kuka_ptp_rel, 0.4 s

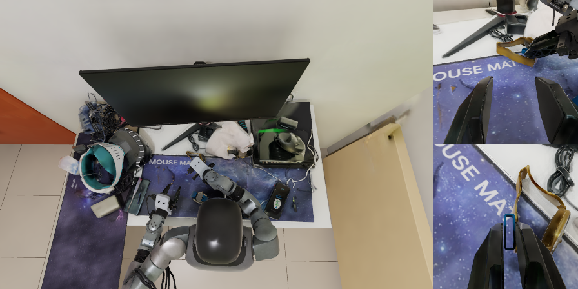R joints -55 3 38 3 31 64 -10, 290 123 52, 48 57 -67, 77 -64 2, 9. L joints 54 45 14 -44 -41 -9 -7, 177 198 117, 91 -27 -31, -27 -96 3, 37. Camera 76 24 1013, 32 1 -95, 6 -100 1

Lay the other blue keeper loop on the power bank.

R: PTP_REL {A1 16.10, A2 -30.90, A3 -6.06, A4 -23.97, A5 4.40, A6 -13.33, A7 21.32}
R: GRIP(0.0)
L: PTP_REL {A1 -32.09, A2 1.52, A3 -9.08, A4 4.44, A5 -9.42, A6 5.70, A7 12.33}
L: GRIP(37.6)
